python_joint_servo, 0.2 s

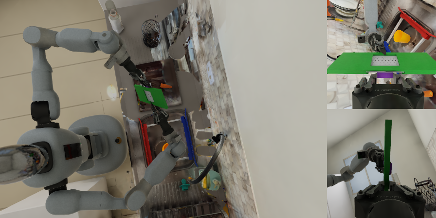R joints 8 77 -63 50 101 -1 -76, 521 168 267, -28 92 26, 87 36 -34, 12. L joints 90 8 -64 -101 -25 -28 52, 512 253 306, 46 -69 -56, -46 35 -81, 40. Camera 537 16 1456, 3 9 -100, 98 -19 1
right.servo_j([0.140, 1.343, -1.094, 0.871, 1.770, -0.025, -1.320])
right.gripper.move(0.012)
left.servo_j([1.567, 0.142, -1.112, -1.760, -0.436, -0.494, 0.905])
left.gripper.move(0.040)

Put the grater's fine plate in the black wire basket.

right.servo_j([0.141, 1.345, -1.095, 0.869, 1.769, -0.025, -1.322])
right.gripper.move(0.000)
left.servo_j([1.555, 0.132, -1.115, -1.746, -0.443, -0.506, 0.930])
left.gripper.move(0.000)
